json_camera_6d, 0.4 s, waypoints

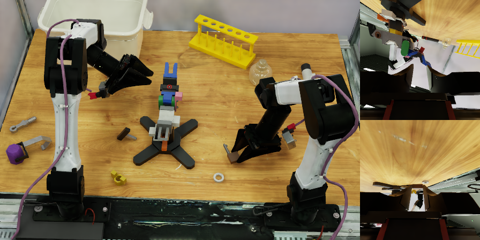R 172 99 1430, -34 70 62, 33 71 -62, 30. L -100 -122 1463, 81 54 23, 14 -56 82, 38. Camera 1199, 0 -64 -77
{"right": {"position": [0.172, 0.099, 1.430], "rotation": [0.880, 0.010, 0.475, 0.328, 0.709, -0.624], "gripper": 0.030}, "left": {"position": [-0.100, -0.122, 1.463], "rotation": [-0.567, 0.632, 0.528, 0.137, -0.559, 0.818], "gripper": 0.038}}

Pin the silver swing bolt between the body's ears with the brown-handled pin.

{"right": {"position": [0.196, 0.065, 1.440], "rotation": [0.896, -0.289, 0.337, 0.434, 0.725, -0.534], "gripper": 0.000}, "left": {"position": [-0.131, -0.097, 1.471], "rotation": [-0.604, 0.281, 0.746, 0.349, -0.748, 0.565], "gripper": 0.038}}
